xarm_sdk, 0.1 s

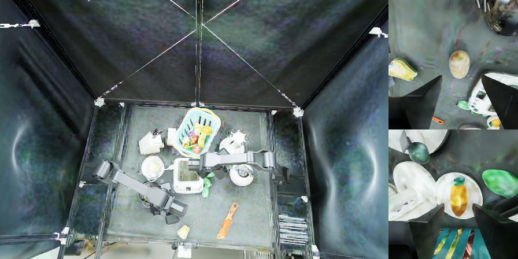R 75 -118 53, 34 -18 -92, -56 75 -35, 44. L -147 86 77, 3 -14 -99, 96 27 0, 62. Camera -264 -28 1331, 38 2 -93, 3 -100 -1
right.set_servo_cartesian([74.7, -118.4, 52.9, -159.3, 8.9, -140.0])
right.set_gripper_position(433)
left.set_servo_cartesian([-146.9, 86.4, 76.7, -179.8, 8.2, 105.4])
left.set_gripper_position(610)

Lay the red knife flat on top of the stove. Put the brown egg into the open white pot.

right.set_servo_cartesian([31.6, -128.9, 75.8, -162.5, 9.8, -150.2])
right.set_gripper_position(435)
left.set_servo_cartesian([-146.8, 86.5, 76.8, -179.8, 8.2, 105.4])
